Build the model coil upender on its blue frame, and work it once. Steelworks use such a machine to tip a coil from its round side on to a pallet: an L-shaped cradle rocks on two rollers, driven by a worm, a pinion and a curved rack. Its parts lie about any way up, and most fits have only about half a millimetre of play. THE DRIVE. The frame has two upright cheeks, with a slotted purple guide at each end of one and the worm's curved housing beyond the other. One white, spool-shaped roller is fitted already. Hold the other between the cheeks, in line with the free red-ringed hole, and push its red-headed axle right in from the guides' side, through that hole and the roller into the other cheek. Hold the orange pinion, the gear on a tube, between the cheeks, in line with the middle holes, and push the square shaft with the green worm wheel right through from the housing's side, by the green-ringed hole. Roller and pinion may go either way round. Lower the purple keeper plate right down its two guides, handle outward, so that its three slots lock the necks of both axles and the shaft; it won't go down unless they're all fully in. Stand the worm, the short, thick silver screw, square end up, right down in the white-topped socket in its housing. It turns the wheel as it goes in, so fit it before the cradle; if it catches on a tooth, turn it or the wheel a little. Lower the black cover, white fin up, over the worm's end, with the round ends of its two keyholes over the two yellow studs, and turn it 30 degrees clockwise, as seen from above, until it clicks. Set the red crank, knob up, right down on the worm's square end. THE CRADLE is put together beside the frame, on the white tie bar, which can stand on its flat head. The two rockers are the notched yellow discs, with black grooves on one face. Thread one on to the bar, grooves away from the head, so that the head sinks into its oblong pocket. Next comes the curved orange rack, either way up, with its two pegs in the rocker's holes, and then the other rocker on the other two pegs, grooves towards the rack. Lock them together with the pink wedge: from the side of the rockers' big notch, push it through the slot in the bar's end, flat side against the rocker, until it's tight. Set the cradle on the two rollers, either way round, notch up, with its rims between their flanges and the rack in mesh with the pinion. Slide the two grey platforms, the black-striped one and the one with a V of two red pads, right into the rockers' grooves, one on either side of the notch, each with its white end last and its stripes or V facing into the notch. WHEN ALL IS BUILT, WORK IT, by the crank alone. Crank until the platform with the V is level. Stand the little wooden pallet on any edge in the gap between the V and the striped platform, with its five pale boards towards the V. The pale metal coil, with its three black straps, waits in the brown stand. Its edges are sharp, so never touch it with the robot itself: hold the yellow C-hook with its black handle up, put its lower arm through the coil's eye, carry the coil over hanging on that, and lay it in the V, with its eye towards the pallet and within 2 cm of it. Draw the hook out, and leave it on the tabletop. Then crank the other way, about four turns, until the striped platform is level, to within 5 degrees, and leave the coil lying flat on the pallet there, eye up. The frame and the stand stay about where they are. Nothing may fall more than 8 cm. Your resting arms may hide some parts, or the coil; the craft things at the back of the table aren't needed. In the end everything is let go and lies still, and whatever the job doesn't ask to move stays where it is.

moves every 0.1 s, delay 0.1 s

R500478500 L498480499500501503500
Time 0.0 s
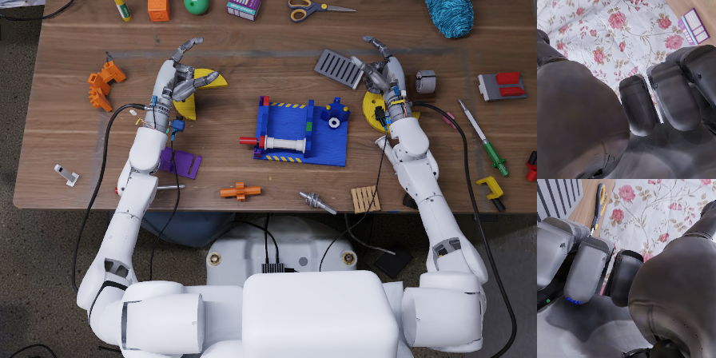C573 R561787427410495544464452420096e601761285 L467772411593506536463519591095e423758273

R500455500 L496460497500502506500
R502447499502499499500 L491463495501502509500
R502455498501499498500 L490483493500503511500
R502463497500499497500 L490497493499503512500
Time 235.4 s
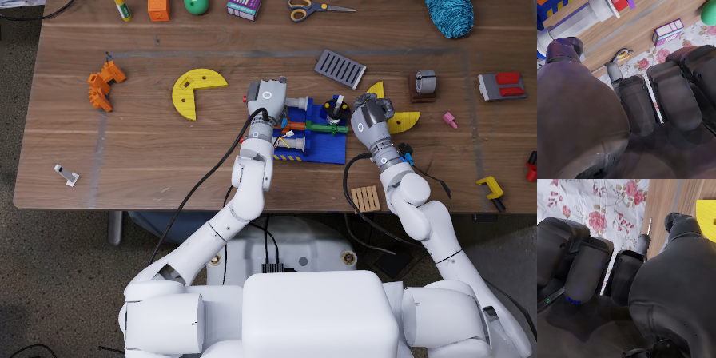C573 R574789392554536576563543435026e614757249 L511789396505590543480459589035e444767273

R532508488503513514500
R532508488503513514500
R531507488504513514500
R532506488504514514500
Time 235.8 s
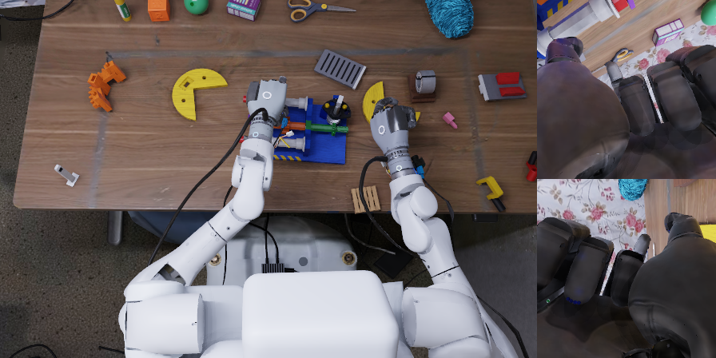C573 R585791389558544569543555429026e610758242 L511789396505590543480459589035e444767273

R531507488504513514500
R531506489504513514500
R532506489503513514500
R532505489504513514500
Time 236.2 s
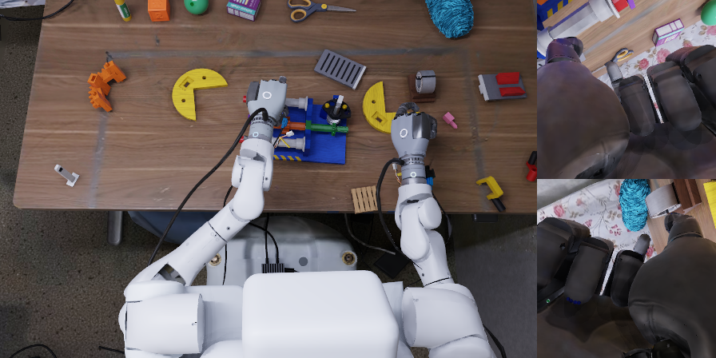C573 R599793385560554559514566426026e602761236 L511789396505590543480459589035e444767273

R533504489504513513500
R532506489504513513500
R532504489504514514505
R532505489504514514505
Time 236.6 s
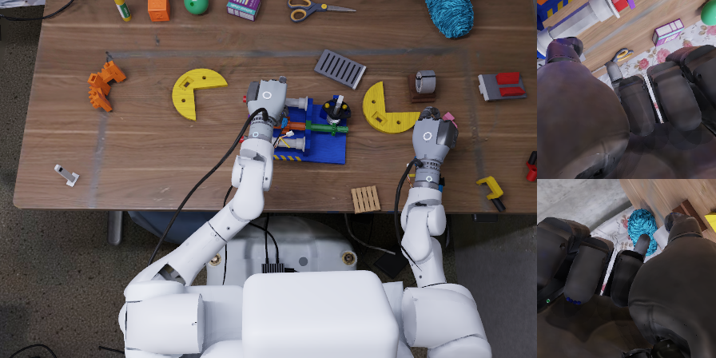C573 R611795382558564551487569429027e596763234 L511789396505590543480459589035e444767273

R532503489504513513500e491503500
R533503489504513513500e493502501
R533503490504513513500
R532503490505514514500
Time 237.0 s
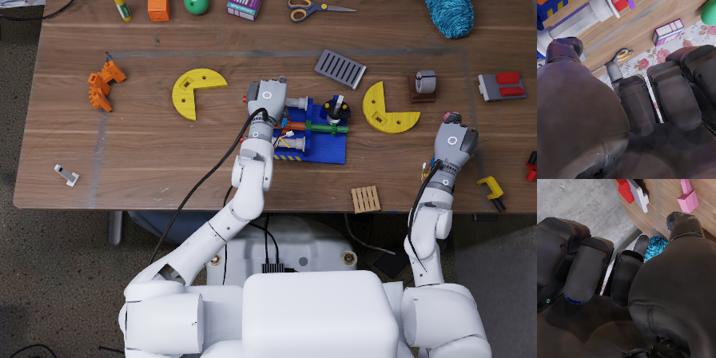C573 R622797378553572545463567436030e592764234 L511789396505590543480459589035e444767273

R533503489505514514500
R533503489504513513500
R533502489504513513500
R533501490504514513500
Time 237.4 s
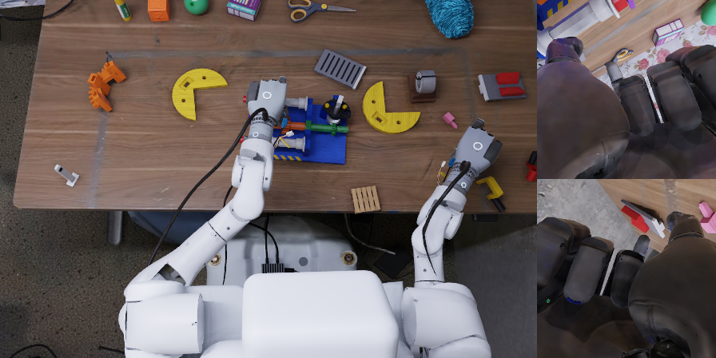C573 R636800374544581539437559450030e586766236 L511789396505590543480459589035e444767273

R533501490504514513500
R533501490505514514500
R533501489505514514500
R533501489505513513500
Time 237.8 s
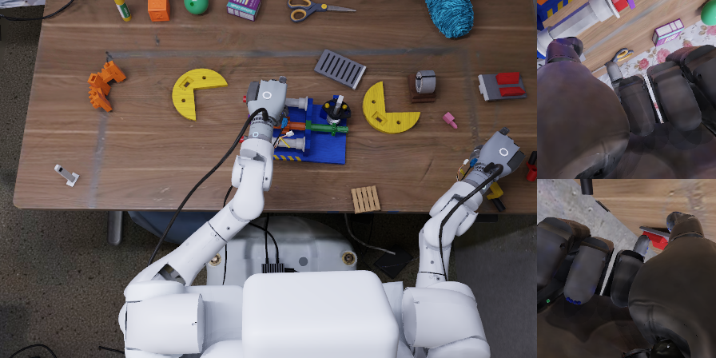C573 R646801371535586536420548464030e583768240 L511789396505590543480459589035e444767273

R534501490505513513500
R534502489504514513500
R534501489504514513500
R533501490505514514500e507502520
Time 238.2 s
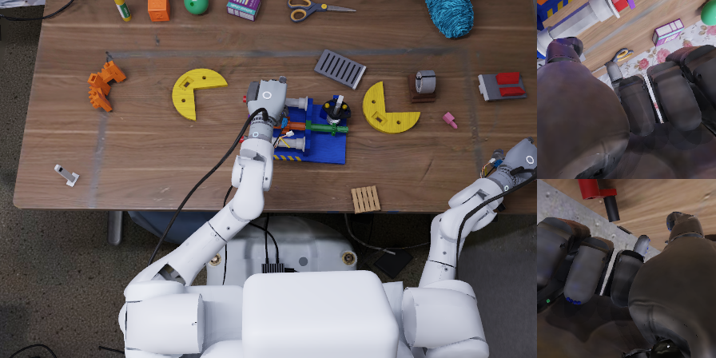C573 R659803367524591535407532481030e582769246 L511789396505590543480459589035e444767273

R531501490504513512500e509501519
R527500492503510509500
R522500494503508508500
R514500495502505505500
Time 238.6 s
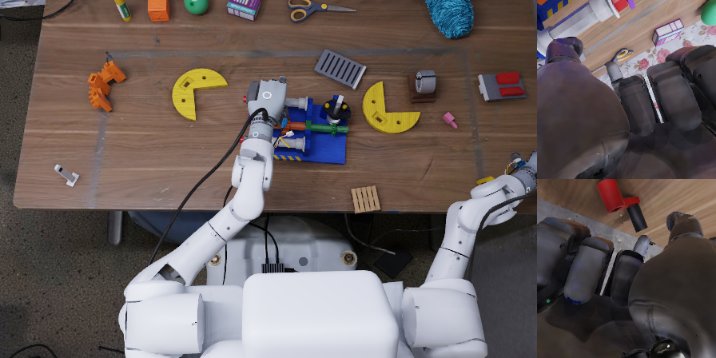C573 R670805364513592536401515498030e584770254 L511789396505590543480459589035e444767273

R512499496501505504500
R511501496501505504500
R511499496502504504500
R510501496501504504500
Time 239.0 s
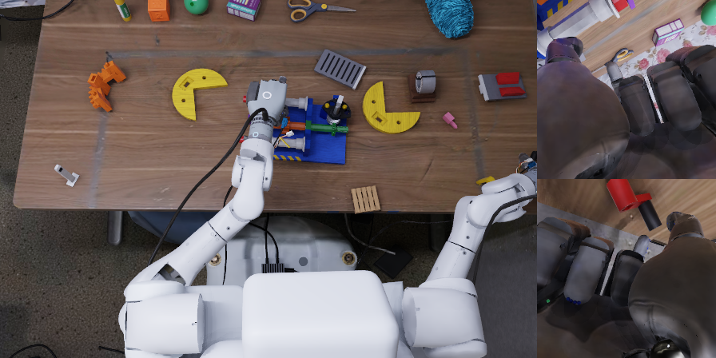C573 R675805363508592538400507506030e586770258 L511789396505590543480459589035e444767273

R510500495501504503500
R509500497501504503500
R509501496501504503500
R507500497501503502500
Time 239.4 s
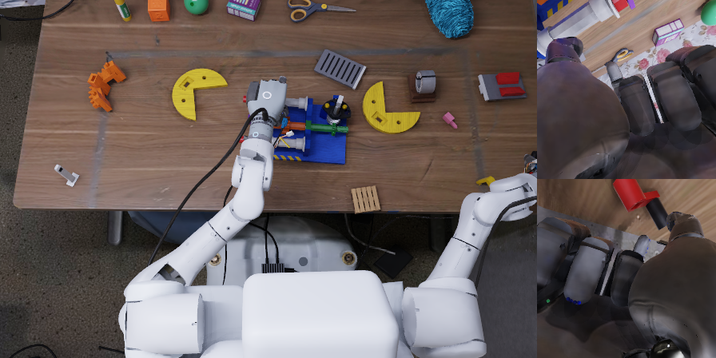C573 R678805362506592538401502510030e586770260 L511789396505590543480459589035e444767273

R504500498
R502500499
R502500498
R502500498
